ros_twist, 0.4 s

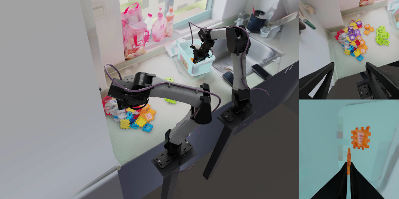R 433 -306 54, 24 24 -94, -15 -95 -28, 5. L 218 327 297, 58 -18 -79, -30 -95 0, 71. Camera -376 655 1093, 52 -38 -76, -58 -81 1

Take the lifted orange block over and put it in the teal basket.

right_twist: {linear: {x: 0.000, y: -0.001, z: 0.000}, angular: {x: -0.01, y: -0.01, z: 0.00}}
right_gripper: {position: 0.058}
left_twist: {linear: {x: 0.000, y: 0.000, z: 0.000}, angular: {x: 0.00, y: 0.00, z: -0.01}}
left_gripper: {position: 0.072}
